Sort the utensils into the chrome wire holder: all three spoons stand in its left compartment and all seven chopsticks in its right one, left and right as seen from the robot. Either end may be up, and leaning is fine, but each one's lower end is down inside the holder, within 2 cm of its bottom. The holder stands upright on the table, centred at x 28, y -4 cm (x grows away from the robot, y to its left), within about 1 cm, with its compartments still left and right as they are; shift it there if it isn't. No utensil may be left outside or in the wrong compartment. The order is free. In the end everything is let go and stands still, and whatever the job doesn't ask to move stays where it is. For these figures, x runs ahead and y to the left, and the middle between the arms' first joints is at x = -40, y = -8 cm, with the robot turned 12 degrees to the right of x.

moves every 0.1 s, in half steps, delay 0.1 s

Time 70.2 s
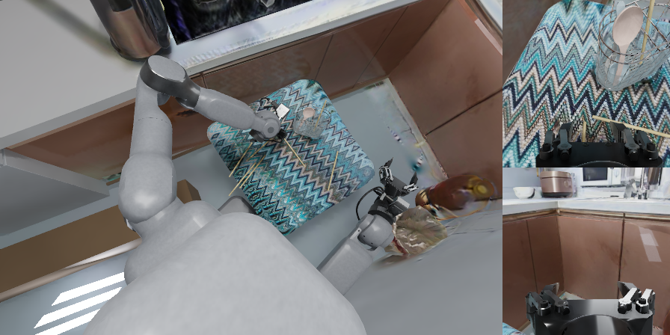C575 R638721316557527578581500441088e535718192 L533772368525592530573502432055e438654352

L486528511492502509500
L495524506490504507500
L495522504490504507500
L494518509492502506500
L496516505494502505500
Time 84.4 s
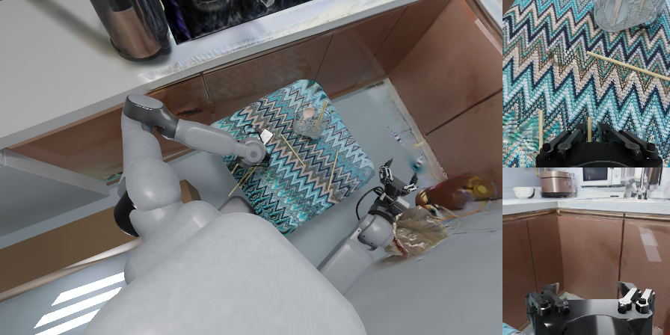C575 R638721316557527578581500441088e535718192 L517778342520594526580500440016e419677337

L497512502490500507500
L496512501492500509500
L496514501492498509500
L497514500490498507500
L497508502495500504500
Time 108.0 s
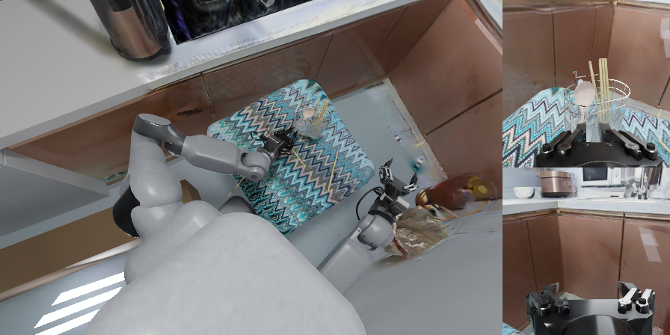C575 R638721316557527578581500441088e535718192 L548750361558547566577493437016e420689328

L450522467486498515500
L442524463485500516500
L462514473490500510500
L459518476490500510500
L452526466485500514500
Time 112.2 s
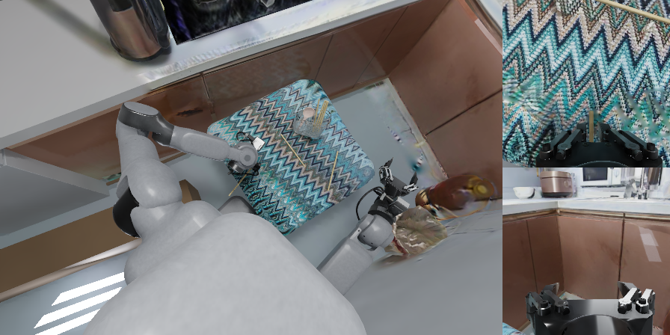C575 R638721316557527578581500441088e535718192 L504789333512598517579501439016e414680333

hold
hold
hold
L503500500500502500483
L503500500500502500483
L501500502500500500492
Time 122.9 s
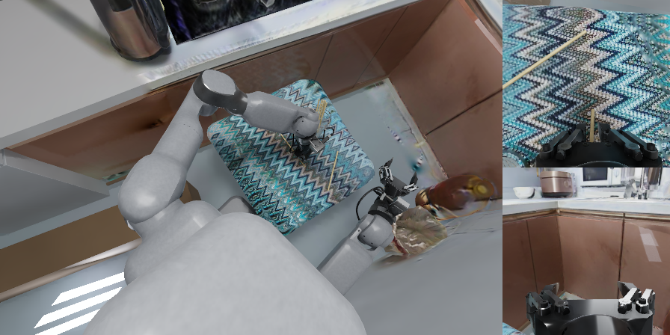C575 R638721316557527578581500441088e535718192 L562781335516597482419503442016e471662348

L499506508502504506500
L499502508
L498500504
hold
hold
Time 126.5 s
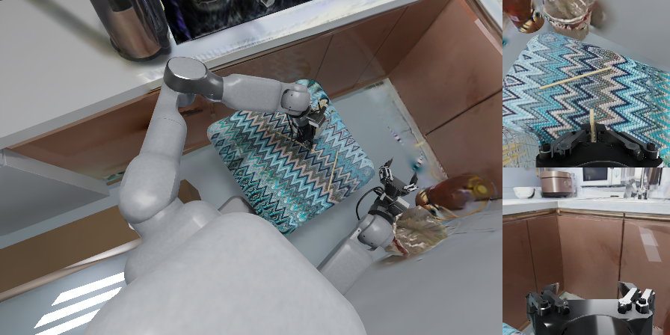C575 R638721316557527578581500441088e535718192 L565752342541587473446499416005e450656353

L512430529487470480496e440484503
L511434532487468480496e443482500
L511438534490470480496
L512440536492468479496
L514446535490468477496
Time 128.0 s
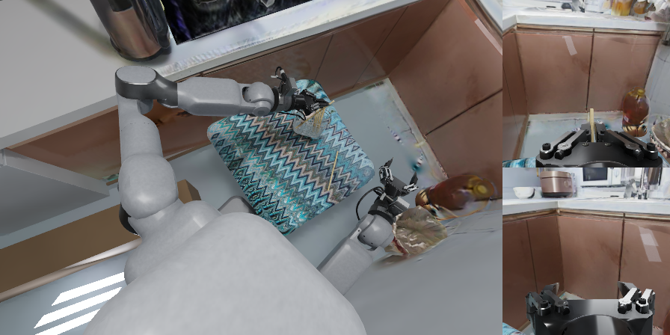C575 R638721316557527578581500441088e535718192 L576715373589539524529493405005e423660347

L512474526503470478496
L511478524505470476496
L511478524506470478496
L510482520507470480496
L510480520509470478496
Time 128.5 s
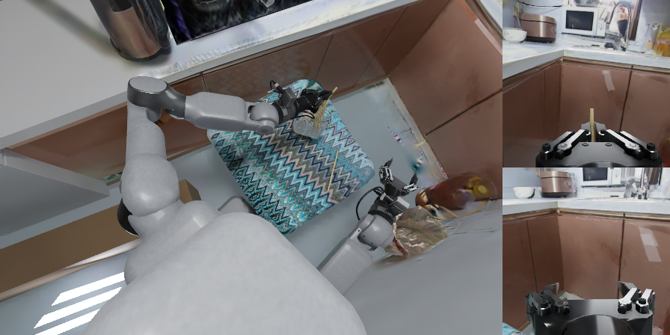C575 R638721316557527578581500441088e535718192 L578708382584518552554491416005e428670344

L508484517510470480496
L506484518512470479496
L506488511510476483496
L503494508509478488496
L500496507505486494496
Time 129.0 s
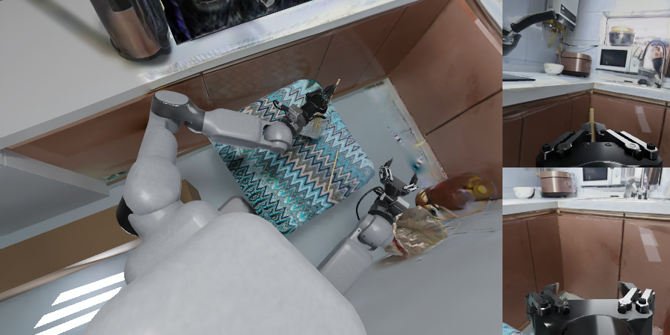C575 R638721316557527578581500441088e535718192 L579703385571500571570488430005e438679341

L504504499
L496502505
hold
hold
L500514500
L499528498
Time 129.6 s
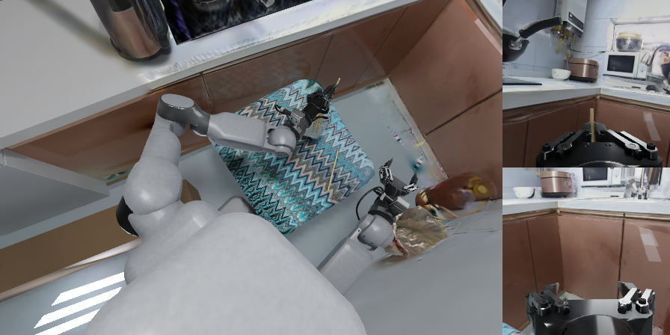C575 R638721316557527578581500441088e535718192 L579704386568497573573487432005e441683340

L501554494
L501570494
L500580493
L499556496
L500556497
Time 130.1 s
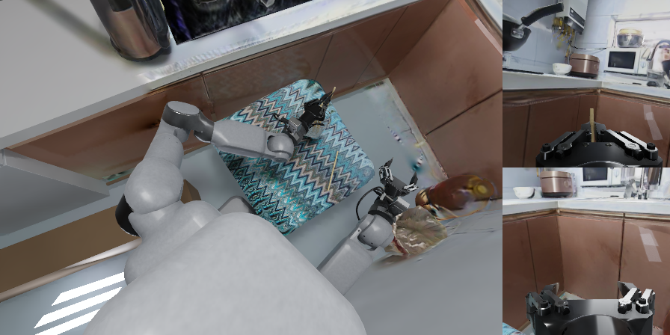C575 R638721316557527578581500441088e535718192 L579717384568498573573487432005e444687337

L502562496
L500576493
L499556496e506532471
L499546498e503532470
L497542502
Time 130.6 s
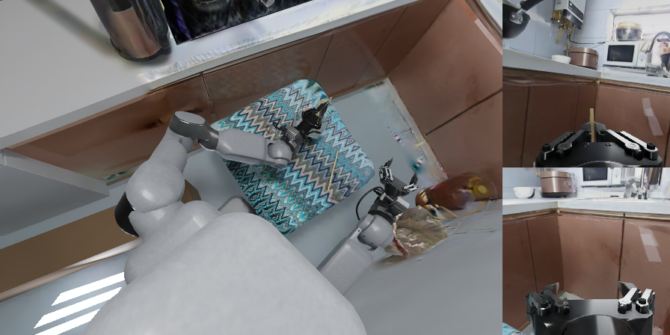C575 R638721316557527578581500441088e535718192 L580732383568497573572488432005e447694331

L499540498
L500530500
L500526497e500522477
L500520497e498522474
L497520500
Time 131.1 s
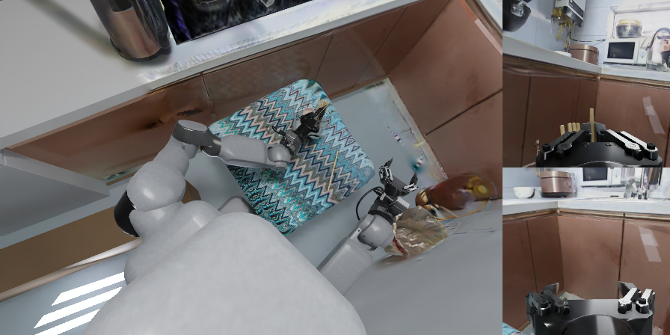C575 R638721316557527578581500441088e535718192 L580739382568498573572488432005e448698326

L498516501
L500514500
L502516499e500516480
L502512499e498518477
L497508502
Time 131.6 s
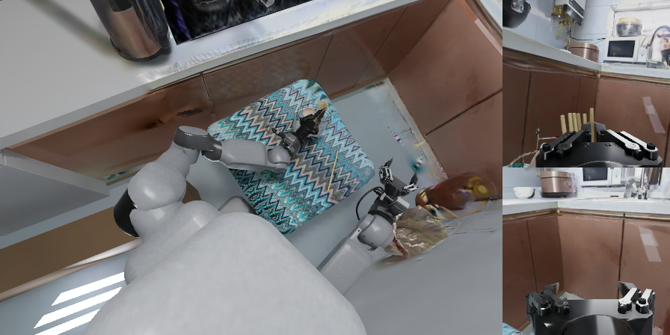C575 R638721316557527578581500441088e535718192 L580743382568498573572488432005e449701323

L498502504
hold
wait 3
L500500500500500500514
L500500500500500500510
L500500500500500500507
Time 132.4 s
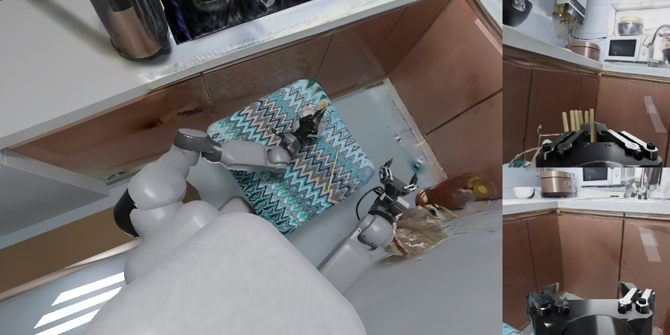C575 R638721316557527578581500441088e535718192 L580743382568498573573488432014e448702322

hold
hold
hold
L492498486491500504500
L482496473482498509500
L485490456473496510500
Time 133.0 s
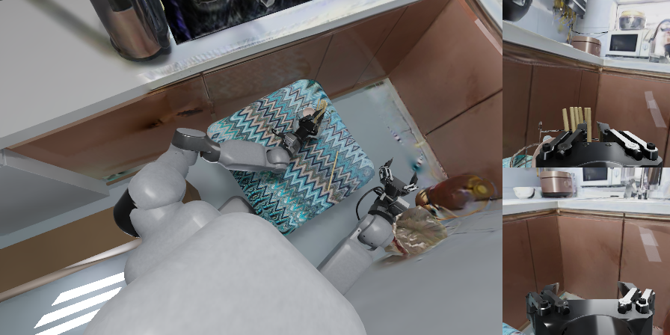C575 R638721316557527578581500441088e535718192 L578744380567506574574486434014e446702322

L491494444468496514500
L509496438465498514500
L518502441465496514500
L534508445465496514500
L545514444465496514500
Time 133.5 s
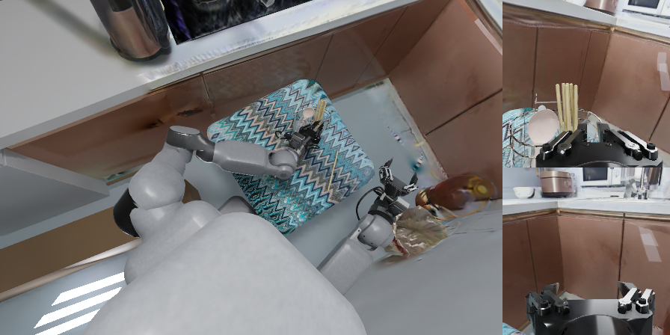C575 R638721316557527578581500441088e535718192 L579748366560539569579479443014e446701323

L547520452468496514500
L550524457470496513500
L533518478482496509500
L533522480482496509500
L536540475474494515500
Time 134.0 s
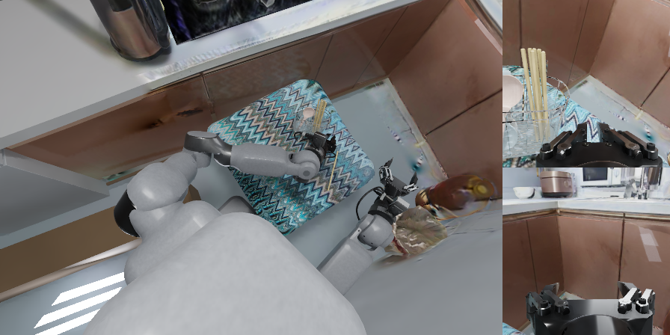C575 R638721316557527578581500441088e535718192 L588754356553560560583475451014e459703320

L537526480480496510500
L534530485480496510500
L531550482474494515500
L532534486480494510500
L525538494480496510500e553474508
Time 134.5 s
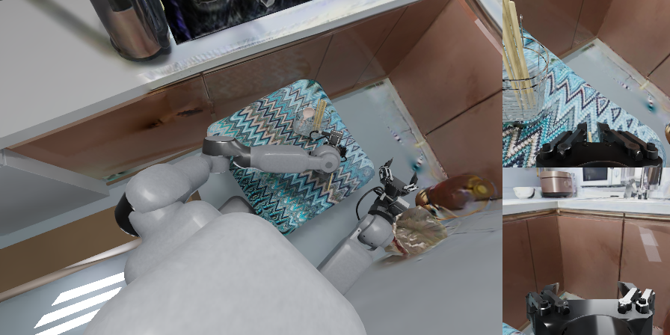C575 R638721316557527578581500441088e535718192 L599765348543578545588474460014e476701316

L520550493477496512500e554468512
L520540500481496512500
L512522499490498507500
L504520502492496506500
L503524500489498506500e526478511
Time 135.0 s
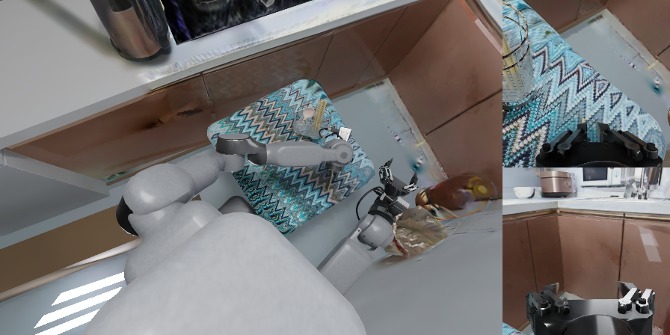C575 R638721316557527578581500441088e535718192 L602774346535588533591476466014e486696316

L506522501489498506500e524474515
L500518510495498506500
L501516504494498505500
L502514499492498503500
L502512503494498502500
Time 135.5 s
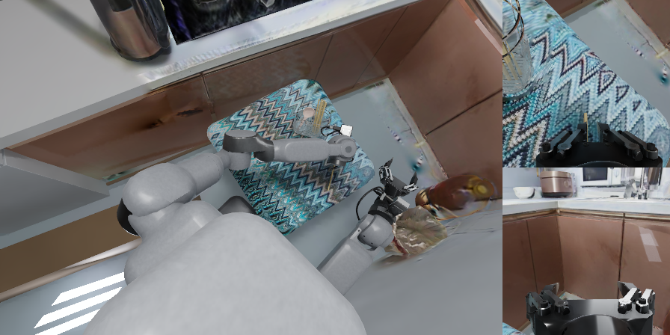C575 R638721316557527578581500441088e535718192 L603779345531591526592477469014e491692317

L502512503495500504500e517478510
L503510500495500504500e517476512
L502502509
L499500506
hold
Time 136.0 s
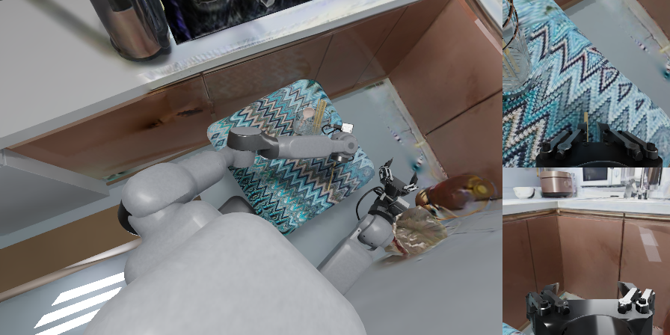C575 R638721316557527578581500441088e535718192 L603782346530593523593478470014e494690317

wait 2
L500510500
L500520500
L498524501
L497522500
L497518500
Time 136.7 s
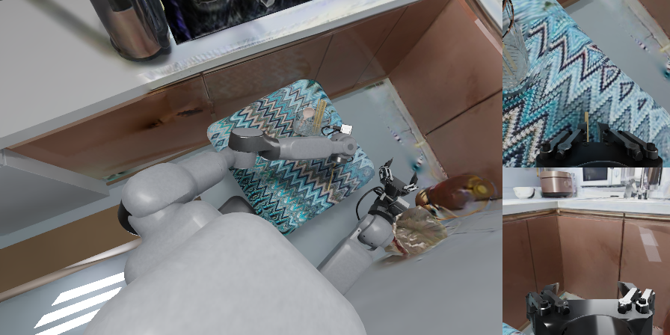C575 R638721316557527578581500441088e535718192 L603785346530593523593478470014e495689317

L497516500e505492506
L497516500e506490508
L498514507
L495512506
L492510503
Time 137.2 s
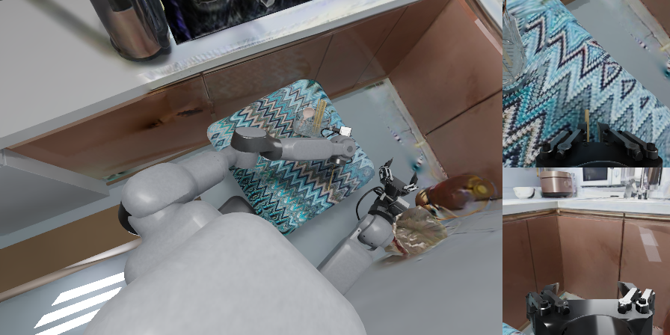C575 R638721316557527578581500441088e535718192 L604787345531592523592477470014e497688317

L491510502
L491510502
L491508502
L491510502
L491510502
L491508502
L491508502
L490504503
L488498501
L487498502
L490498503
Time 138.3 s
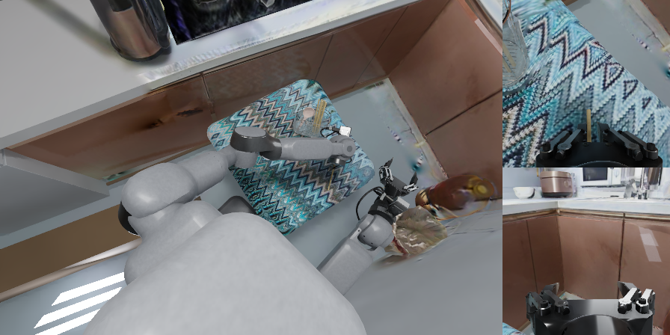C575 R638721316557527578581500441088e535718192 L603787346530593523593478470014e496689317

L493498500
L496500501
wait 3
L500504500
L503506500
L503508500
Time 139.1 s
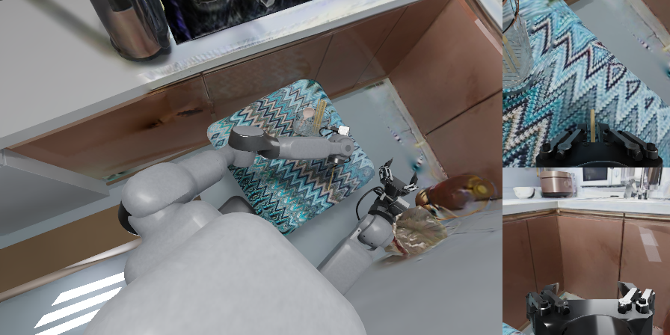C575 R638721316557527578581500441088e535718192 L602788346530593523593478470014e495689318

L504506499
L503504500
L504504502
L503502500e506490505
Le503490508
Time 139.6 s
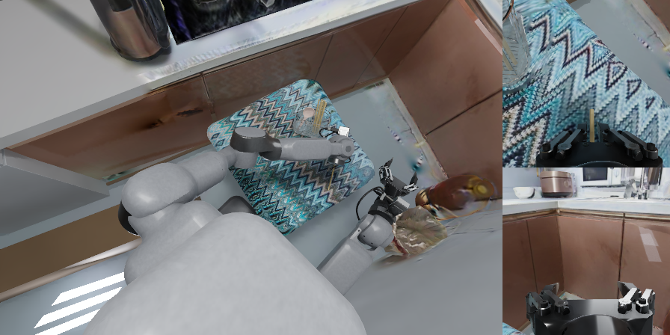C575 R638721316557527578581500441088e535718192 L603789345530593523593477471014e496689317

hold
L498500504
hold
hold
hold
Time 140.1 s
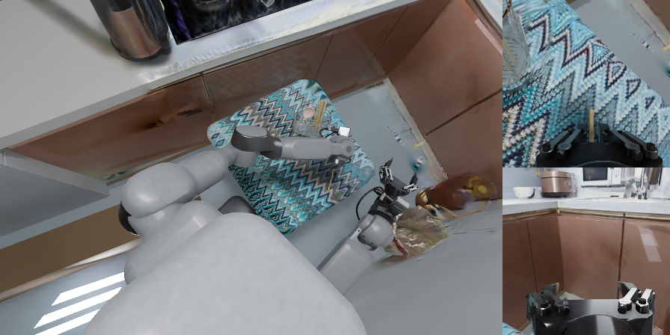C575 R638721316557527578581500441088e535718192 L603789346530593523593478470014e497688318

hold
L501502502500500500495
L501504502500500500495
L500504500
L502502496
L502502496
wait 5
L499504498
L499504498
hold
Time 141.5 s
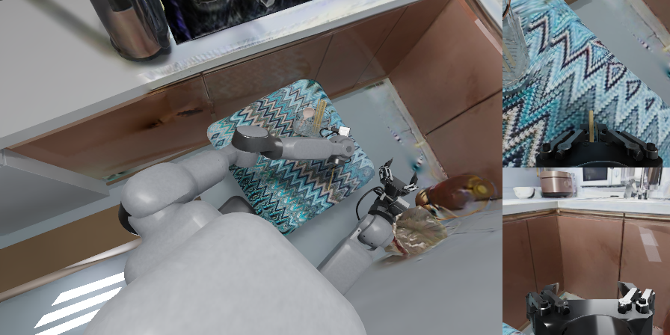C575 R638721316557527578581500441088e535718192 L603789346530593523593478470009e497687317

L499504498
L499504498
L497504500
L496504498
L496504498
L498504497
L498504497500500500491
L496504498500500500491
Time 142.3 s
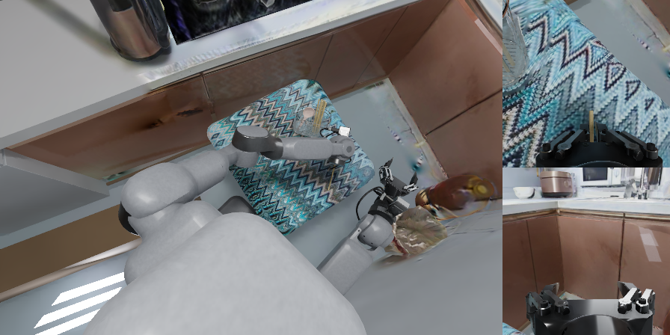C575 R638721316557527578581500441088e535718192 L603789346530592524593478470006e497687317

L499502498500500500495
L497502500500500500495
L497502500500500500495
L498474501
L498448501
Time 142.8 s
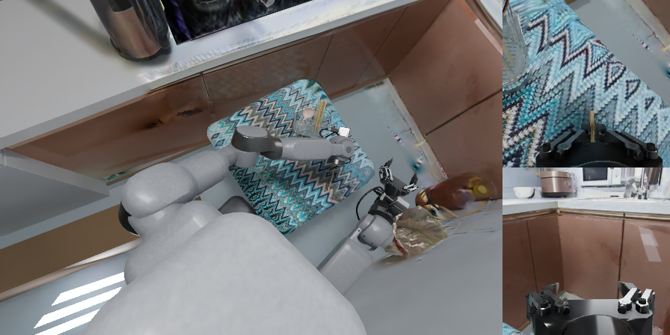C575 R638721316557527578581500441088e535718192 L602789345529593523593479470006e495687319

L506408508511500492495
L510382510520502487495
L506378505524506485495
L504380509525506484495
L496382518525506484495e454472549
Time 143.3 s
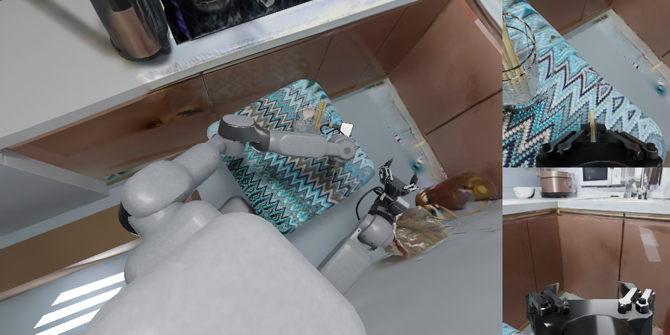C575 R638721316557527578581500441088e535718192 L601764349536585538591477466006e485686328

L492382523527506482495e457468550
L488384534531506482495
L485390534531506482495
L479400538532504483495
L475406544534504482495
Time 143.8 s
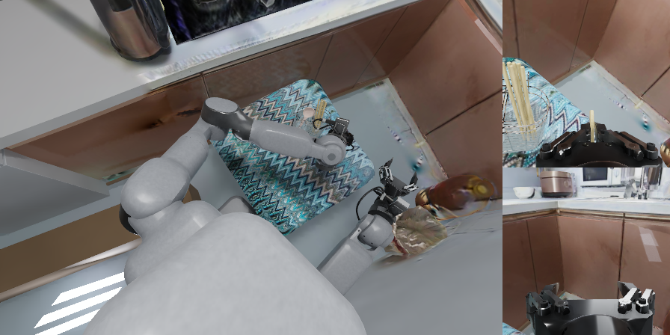C575 R638721316557527578581500441088e535718192 L597740357548568555586474456006e473680338

L472416543533506480495
L472424546531506482495
L472434546532504483495
L471442544532504483495
L470450543531504484495
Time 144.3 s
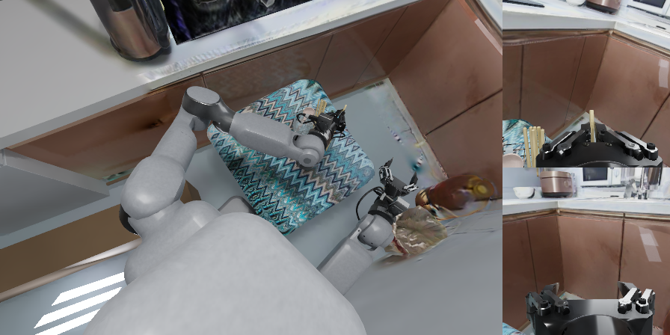C575 R638721316557527578581500441088e535718192 L589721370559540570580476446006e460676344

L471454544531504482495
L474458539531504482495
L473464538531502484495
L478464534531502484495
L480466530532504483495
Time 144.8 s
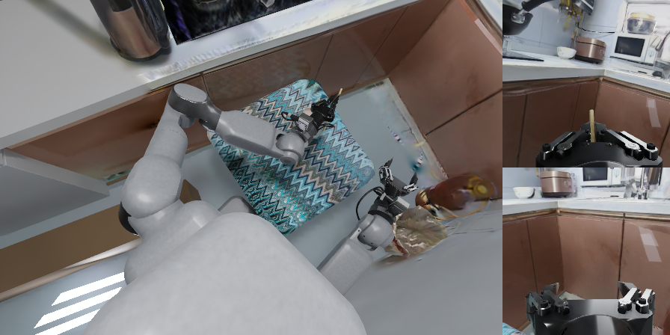C575 R638721316557527578581500441088e535718192 L582708381566505575574482436006e450676345

L487474522529502486495
L489480518524500489495
L498486507512502493495e494518489
L499494506e491514492
L500492503
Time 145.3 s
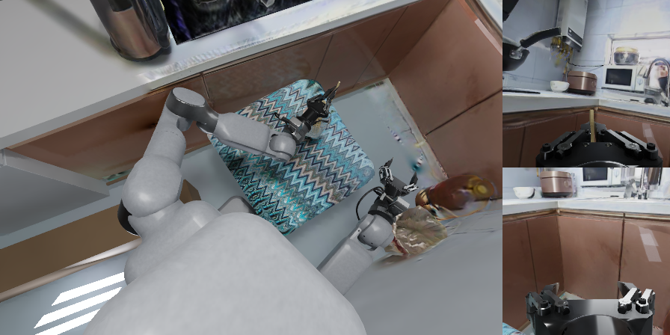C575 R638721316557527578581500441088e535718192 L580705384567488573572487432006e448678343

L501490504
L501492502
L501492502
L501492502
L501494502
